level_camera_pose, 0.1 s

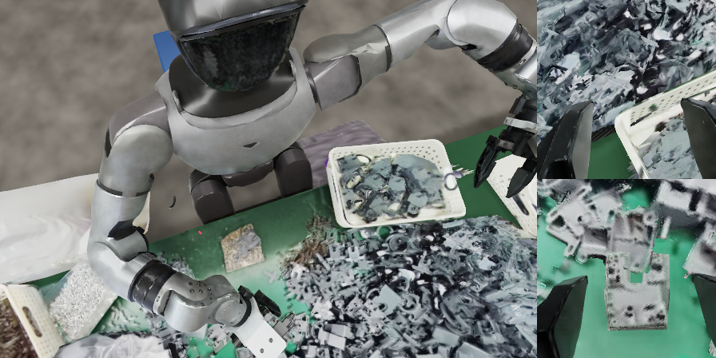R -4 628 -117, 42 83 -37, -67 1 -74, 59. L 382 492 124, -27 58 -77, -95 -2 32, 49. Camera 668, 0 96 27, 100 0 0
R499657221542583463433501426059 L596623281473558423405498532049

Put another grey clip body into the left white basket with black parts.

R499663221541583463433500426060
